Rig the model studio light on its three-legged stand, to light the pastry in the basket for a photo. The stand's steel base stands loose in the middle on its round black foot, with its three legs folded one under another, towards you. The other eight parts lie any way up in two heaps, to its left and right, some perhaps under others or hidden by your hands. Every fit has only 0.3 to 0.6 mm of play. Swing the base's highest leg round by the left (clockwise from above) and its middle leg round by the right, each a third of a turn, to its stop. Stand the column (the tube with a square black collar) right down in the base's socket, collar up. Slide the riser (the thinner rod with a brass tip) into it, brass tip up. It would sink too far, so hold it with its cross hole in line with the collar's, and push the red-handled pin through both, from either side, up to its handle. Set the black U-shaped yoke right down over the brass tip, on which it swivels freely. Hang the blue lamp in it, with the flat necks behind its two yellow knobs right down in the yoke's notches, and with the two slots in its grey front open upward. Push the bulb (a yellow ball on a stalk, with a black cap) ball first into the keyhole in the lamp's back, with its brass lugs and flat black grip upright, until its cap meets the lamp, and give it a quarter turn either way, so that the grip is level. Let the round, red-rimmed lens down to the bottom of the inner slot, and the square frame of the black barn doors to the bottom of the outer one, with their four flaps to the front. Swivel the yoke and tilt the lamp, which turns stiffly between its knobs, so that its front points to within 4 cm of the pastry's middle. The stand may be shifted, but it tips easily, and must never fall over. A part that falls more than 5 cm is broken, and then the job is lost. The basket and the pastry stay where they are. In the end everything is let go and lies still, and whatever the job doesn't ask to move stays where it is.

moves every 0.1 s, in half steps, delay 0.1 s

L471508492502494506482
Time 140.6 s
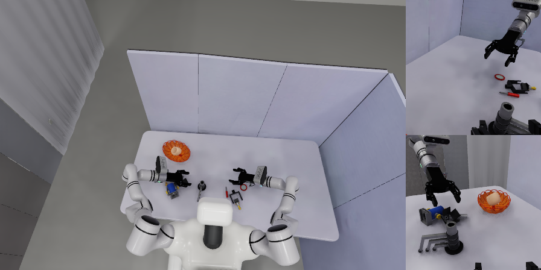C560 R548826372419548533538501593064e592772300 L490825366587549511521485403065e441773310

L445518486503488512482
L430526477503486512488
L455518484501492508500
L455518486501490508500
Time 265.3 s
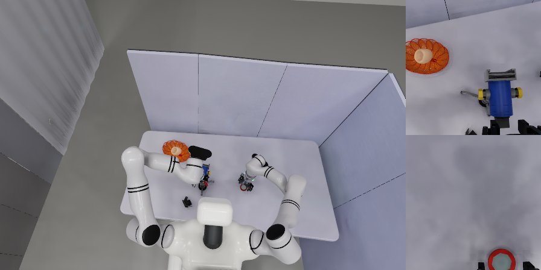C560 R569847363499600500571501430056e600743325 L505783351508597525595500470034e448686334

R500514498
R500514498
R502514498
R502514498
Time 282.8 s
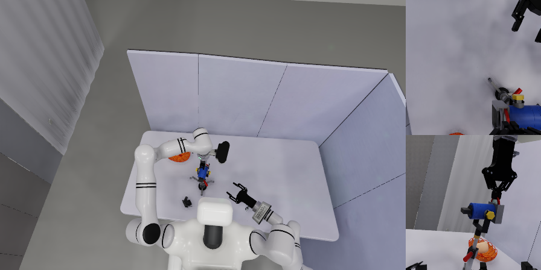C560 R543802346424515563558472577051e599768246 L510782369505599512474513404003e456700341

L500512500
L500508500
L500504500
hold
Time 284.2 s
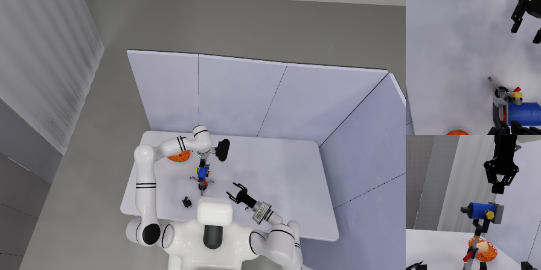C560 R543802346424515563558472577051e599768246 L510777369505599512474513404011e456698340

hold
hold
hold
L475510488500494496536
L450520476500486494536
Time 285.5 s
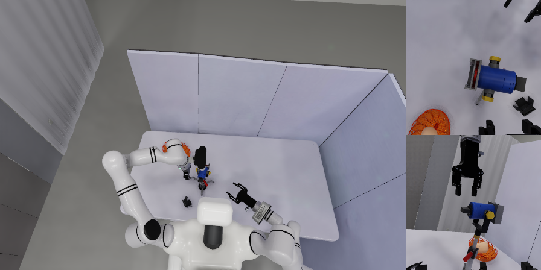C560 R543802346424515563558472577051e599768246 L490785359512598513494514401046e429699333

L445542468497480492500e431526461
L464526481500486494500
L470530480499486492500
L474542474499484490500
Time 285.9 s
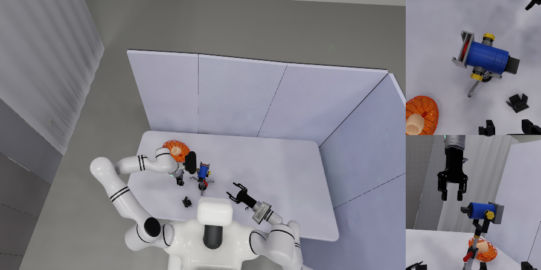C560 R543802346424515563558472577051e599768246 L483791353516598514506513401046e419702327

L461554461495480490500
L474534478498488494500
L480538477498486494500
L488550473499484490500
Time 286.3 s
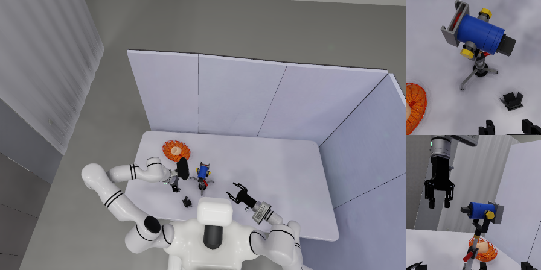C560 R543802346424515563558472577051e599768246 L477799348520597514517511402046e411705321

L481564457495482490500
L490540475498488494500
L496542474498490494500
L502554472497486490500
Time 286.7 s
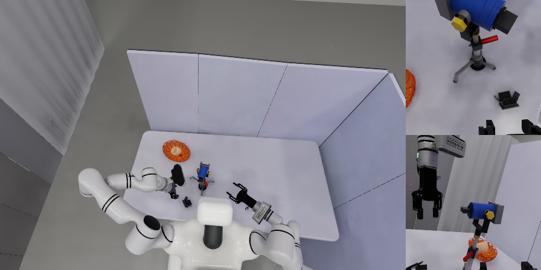C560 R543802346424515563558472577051e599768246 L475809342523596515528508404046e407711316

L497562462493486491500e476570470
L502540474497490492500e484554475
L502534478498490494500
L504534480498492494500
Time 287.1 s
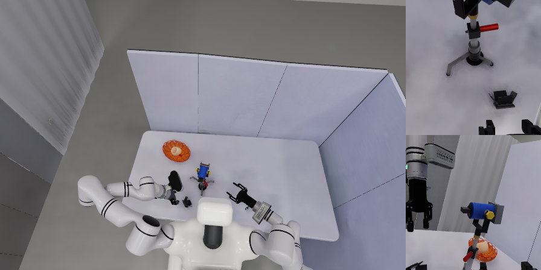C560 R543802346424515563558472577051e599768246 L474819337527595515537504407046e403721312

L505532482498494496500
L503526486498494496500
L503522490498494496500
L501518490498494496500
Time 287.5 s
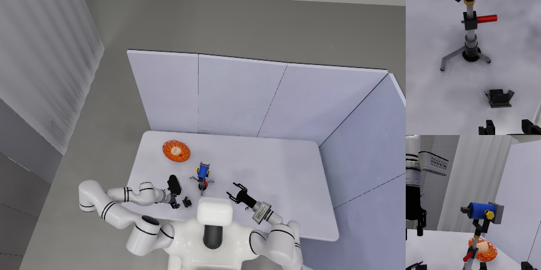C560 R543802346424515563558472577051e599768246 L475824334529595515541502409046e402727309

L503514492
L502512494
L502510496500498498500
L502510494
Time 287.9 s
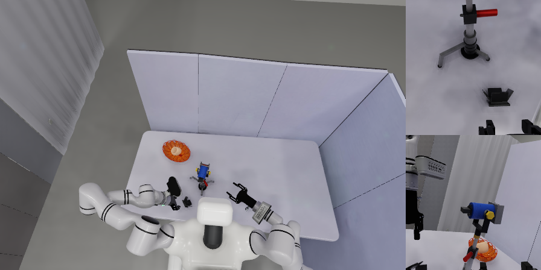C560 R543802346424515563558472577051e599768246 L475827332530594515543501410046e402730307

L502510494498496498500
L502508496
L502504498e499514490
Le499512490
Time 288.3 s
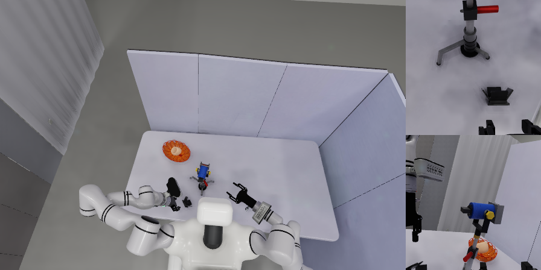C560 R543802346424515563558472577051e599768246 L475828332530594515544500410046e401731306

hold
hold
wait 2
L525512512
L544520523
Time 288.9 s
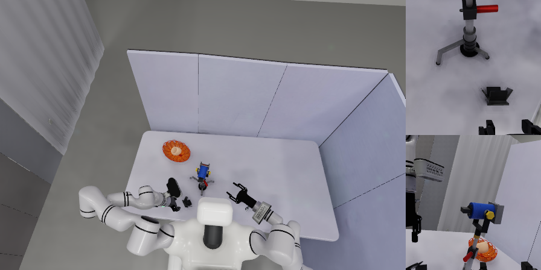C560 R543802346424515563558472577051e599768246 L475829332530594515545500411046e402734306

L546518522
L537520515
L527522512
L525520510
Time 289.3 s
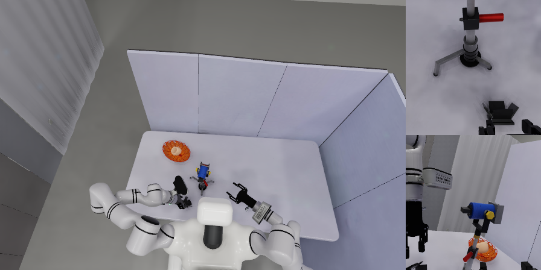C560 R543802346424515563558472577051e599768246 L483833336531594515545500411046e407741311

L517514507
L510514505e510522497
L506516504e506520494
L504514502
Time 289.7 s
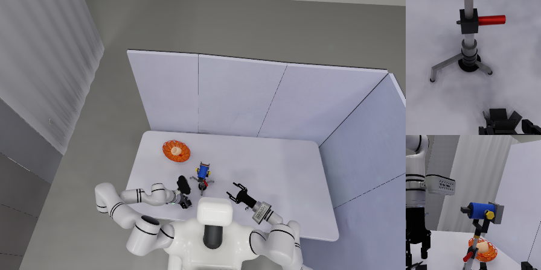C560 R543802346424515563558472577051e599768246 L486836337531594515544500410046e410745313

L504512502
L504512502
L504510502
L504510500
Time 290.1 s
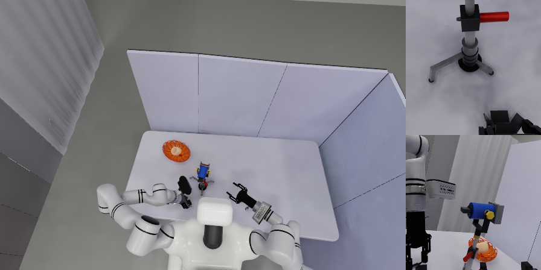C560 R543802346424515563558472577051e599768246 L487839338531594515545500410046e411748313

L502508500
L500504500500500500473
L498500500502500500473
L498500500500500500482
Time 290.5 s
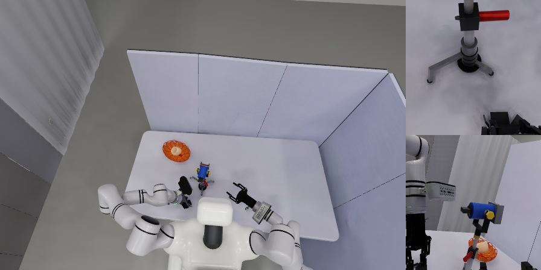C560 R543802346424515563558472577051e599768246 L488840338531594515544500410034e412749312

L498502500500500500488
L498502502500500500488
L498500502500500500488
hold
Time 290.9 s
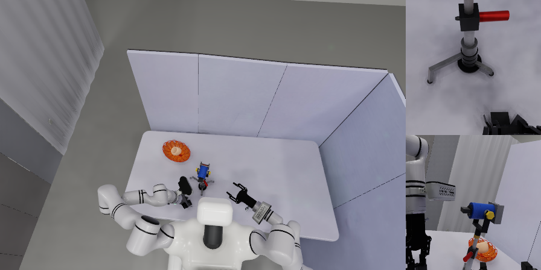C560 R543802346424515563558472577051e599768246 L488840338531594515544500410031e412749312

hold
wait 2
L498478500
L498456500
L502444502
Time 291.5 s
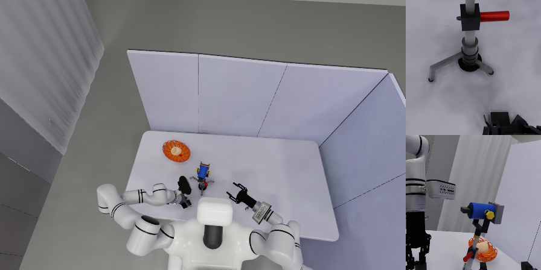C560 R543802346424515563558472577051e599768246 L487837337531594515545499411031e411747313

L500444500
L500466500
L500488500
hold
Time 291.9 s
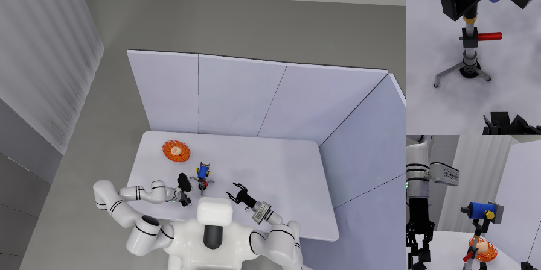C560 R543802346424515563558472577051e599768246 L487829338531594515545500410031e410741315

hold
hold
L494454504496490500490
L487410511492480505490
L485388519494478506490
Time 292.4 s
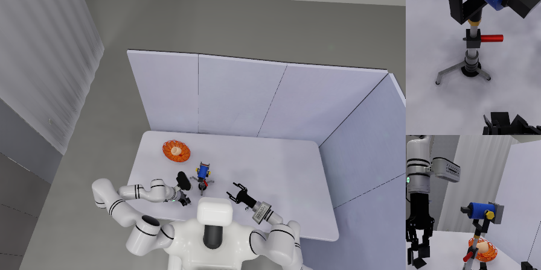C560 R543802346424515563558472577051e599768246 L486823338530594514550497413031e410738317

L487390517494480506490e508428531
L492390521494478506490e516430531
L496390520492476507490
L507392532492474507490
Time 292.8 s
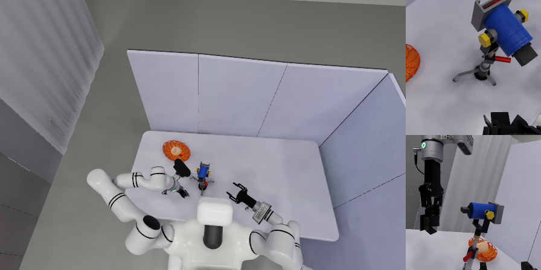C560 R543802346424515563558472577051e599768246 L484800342523596514564495424031e413723324

L515394539492472507490
L532402550494470506490
L543412557494468506490
L550438552494474506490
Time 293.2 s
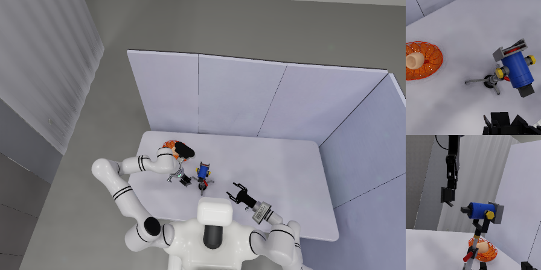C560 R543802346424515563558472577051e599768246 L488780351516598512581494441031e423709332

L550458546496480504490
L548470544496482504490
L530482528498488504490e552498518
L534488527498490504490e556500518
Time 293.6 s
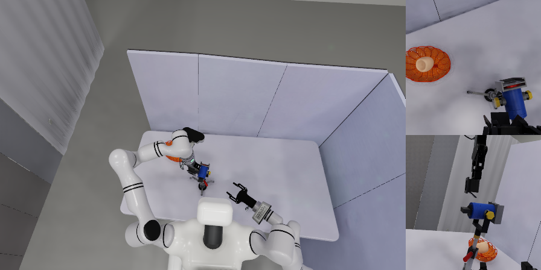C560 R543802346424515563558472577051e599768246 L496772360511599512589495455031e439703338

L541490539496486504490
L545488543498484504490
L534492529498488504490
L528500524500492502490
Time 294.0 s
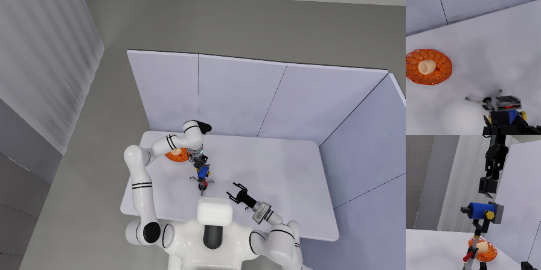C560 R543802346424515563558472577051e599768246 L504769368507599510594497465031e451702341

L524506522500494502490
L520508519500494502490
L517508515
L513506513500496502490
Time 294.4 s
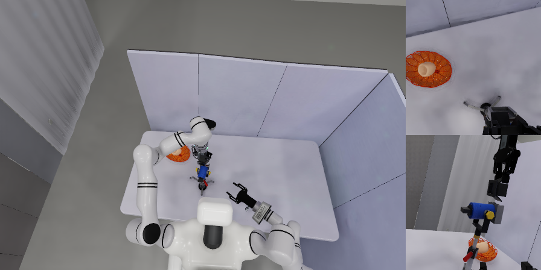C560 R543802346424515563558472577051e599768246 L508770372506599510595498470031e458702341

L511506511
L511504507
L509504507500498500490
L509504509
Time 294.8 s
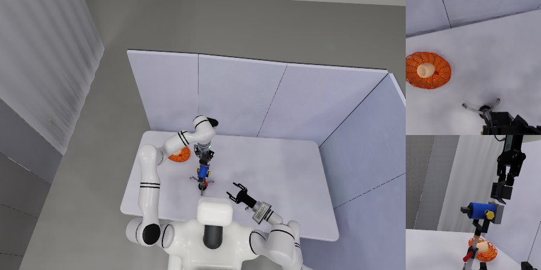C560 R543802346424515563558472577051e599768246 L510771374505599510596498472031e462702341

L507504509500496502490
L506504506
L504502502
hold
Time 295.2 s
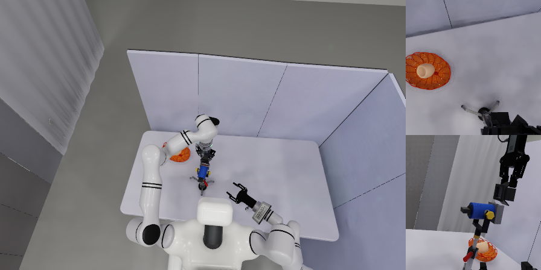C560 R543802346424515563558472577051e599768246 L511771375504599510596499474031e464702341

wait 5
L500504502
L502506502
L502510502
L500512502
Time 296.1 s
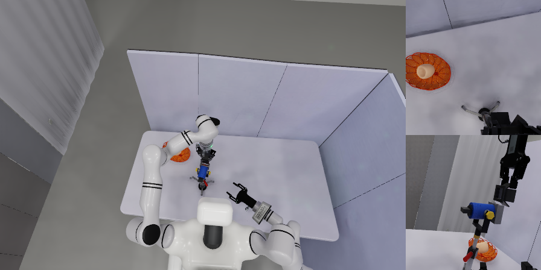C560 R543802346424515563558472577051e599768246 L511772375504599511596499474031e465703341

L500508502
L500508500
L500510500
L500508500
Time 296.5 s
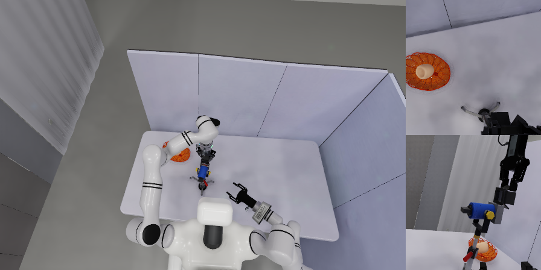C560 R543802346424515563558472577051e599768246 L512774376504599511596499474031e464703341

L500504502
hold
hold
hold
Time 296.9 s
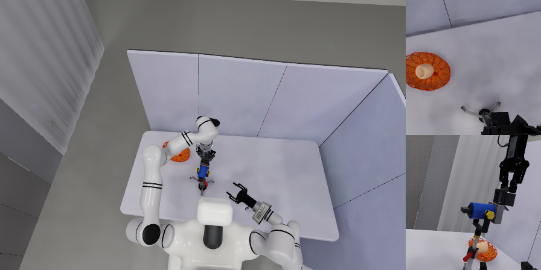C560 R543802346424515563558472577051e599768246 L511774376504599510596499474031e464704342

hold
L500512500
L500522502
L500528502
L500526502
L500524500
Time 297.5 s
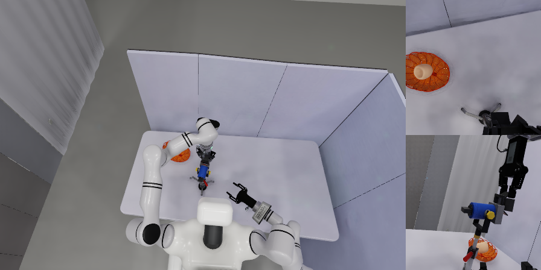C560 R543802346424515563558472577051e599768246 L512778376504599511596499474031e464706342

L500520500
L500518500
L500510500
L500508500
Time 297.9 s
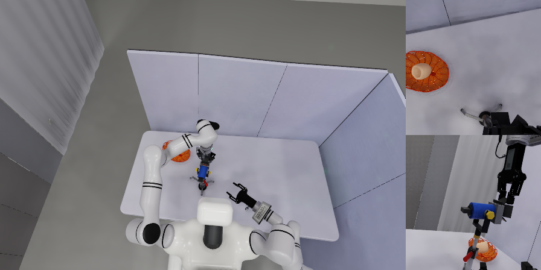C560 R543802346424515563558472577051e599768246 L512782376504599511596499474031e463708343

L500510502
L500512502
L500512500
L500510500
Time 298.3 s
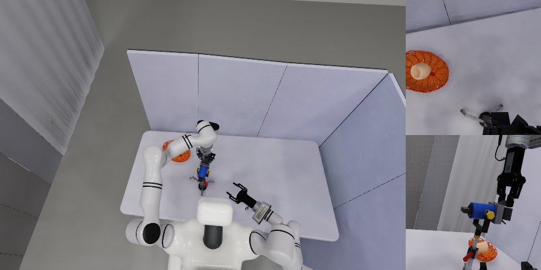C560 R543802346424515563558472577051e599768246 L512784377504599511596499474031e463709343

L500506500
hold
hold
hold
L500502500500500498514
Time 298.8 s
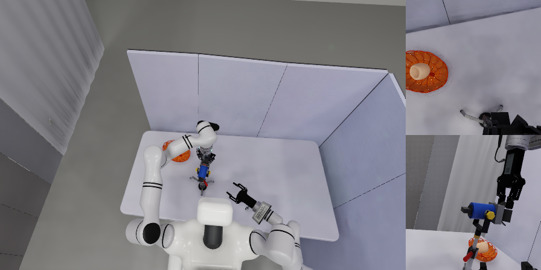C560 R543802346424515563558472577051e599768246 L512785377504599511596499474031e463710343

L500502500500500498511
L498498500500500500508
hold
L500462498
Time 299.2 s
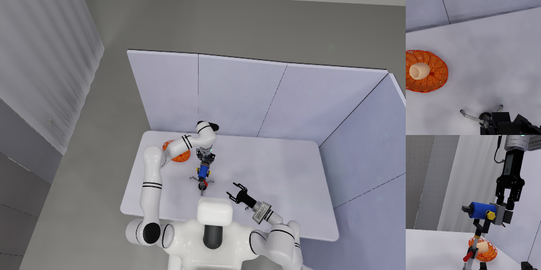C560 R543802346424515563558472577051e599768246 L512785377504599510596499474041e463709343

L500430494
L502446498
L502482498
hold
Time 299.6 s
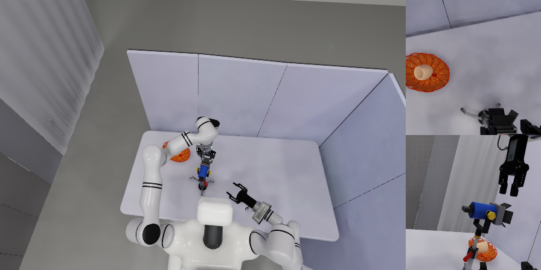C560 R543802346424515563558472577051e599768246 L512776376504599511596499474041e463705342

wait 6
L490510475505500490510
L480520449508498479510
L475518464505498484507
L478514472507498485500
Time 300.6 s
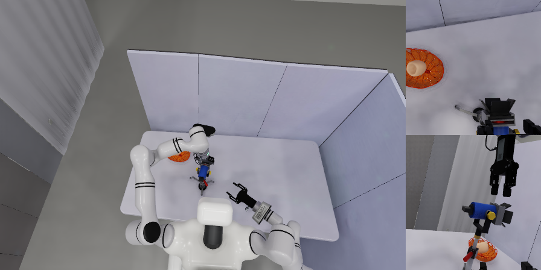C560 R543802346424515563558472577051e599768246 L510779370512598514596492473050e451708342

L487512465509498483500
L481516463507500483500
L487508485505498490500
L489508487503498492500
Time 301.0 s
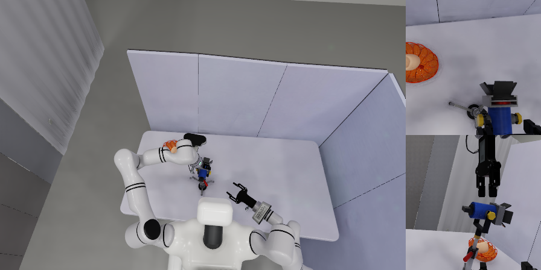C560 R543802346424515563558472577051e599768246 L507781362522596518595483473051e438711340

L495506484505500492500
L493508483503500492500
L495504488503498492500
L495504490502498494500
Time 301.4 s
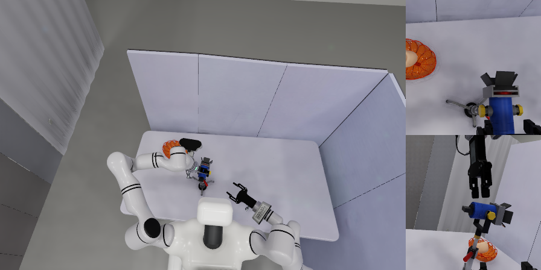C560 R543802346424515563558472577051e599768246 L506783359527594521594479473051e432713337

L495502492502500496500
L498502494504500496500
L498502494e485518493
L498502494502500496500e485518493
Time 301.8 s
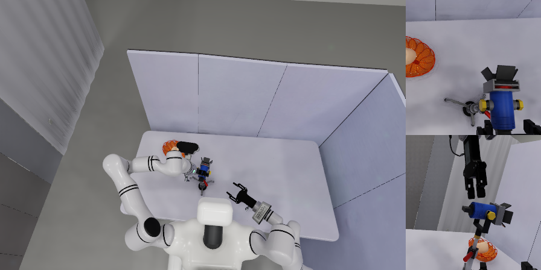C560 R543802346424515563558472577051e599768246 L505783357530593522593476473051e428714336

L498504494502500496500
hold
hold
L502498502
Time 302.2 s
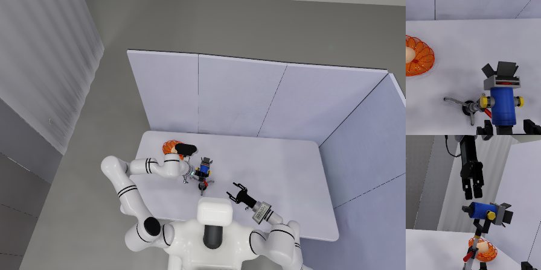C560 R543802346424515563558472577051e599768246 L504784355531592523593475473051e426716335

hold
L506512506
L511524507
L510528505
L508522503
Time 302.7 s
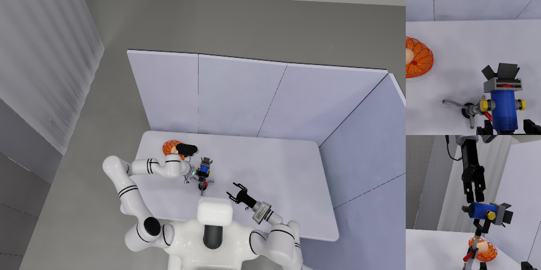C560 R543802346424515563558472577051e599768246 L505787357532592523593475473051e427718336

L504512502
L504512502
L504512502
L504512502
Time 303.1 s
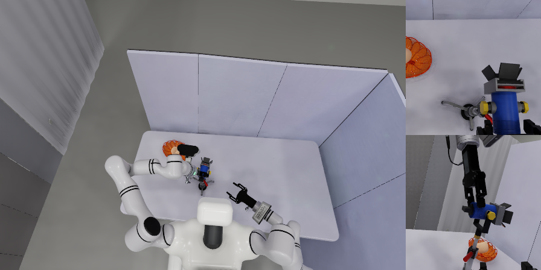C560 R543802346424515563558472577051e599768246 L506789357532592523593475473051e428720336

L504512502
L504512502
L504512502500498498500
L504508502
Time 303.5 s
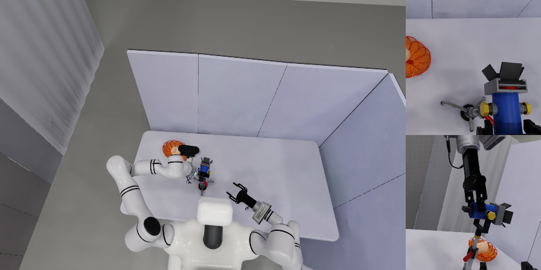C560 R543802346424515563558472577051e599768246 L507791358532592523593475473051e429721336

L502506498498500500476
L500502496498502500476
L500502498500500500484
L500502498500500500488
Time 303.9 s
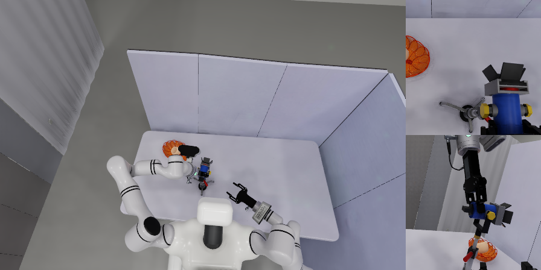C560 R543802346424515563558472577051e599768246 L508792358532592523593474474040e429722336

L500502498500500500488
L500502498500500500488
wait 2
L502500498492490503490
L502498498484480503490
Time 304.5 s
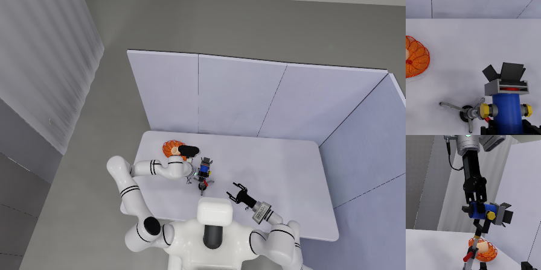C560 R543802346424515563558472577051e599768246 L508792358532592523593474475040e429722337

L504498496480478506490
L504498496480478504490
L504498494482478503490
L504498494482478501490
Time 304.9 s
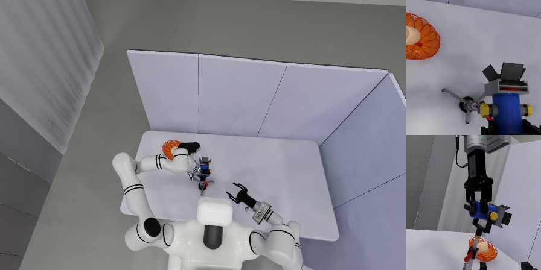C560 R543802346424515563558472577051e599768246 L509791359527595516596474494040e435720339

L504498496482480501490
L504498498480478502490
L506496496480478500490
L504498496482478499490
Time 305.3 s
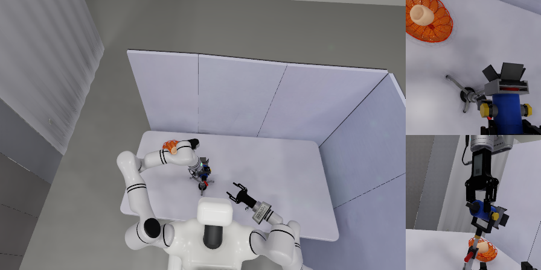C560 R543802346424515563558472577051e599768246 L509790358525597508596474513040e438719341

L504498498482476497490
L504498498482476497490
L504498498482478497490
L504498500482478495490
